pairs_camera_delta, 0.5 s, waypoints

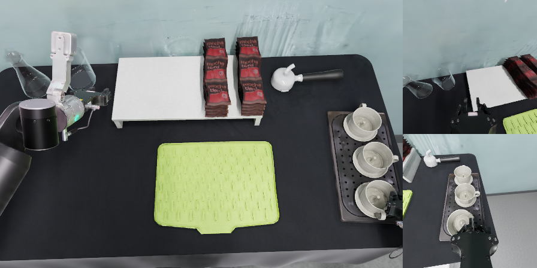R 470 152 797, 9 -35 93, 100 7 -7, 5. L -258 -105 828, 13 -36 93, 99 12 -9, 29. Camera 862, -2 -44 -90

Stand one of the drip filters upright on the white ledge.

R: position x=-169 y=-66 z=+0 rotation rx=+0.5 ry=-3.0 rz=-5.6 grip=-5 | L: position x=+0 y=+0 z=+0 rotation rx=+0.0 ry=+0.0 rz=+0.0 grip=-1
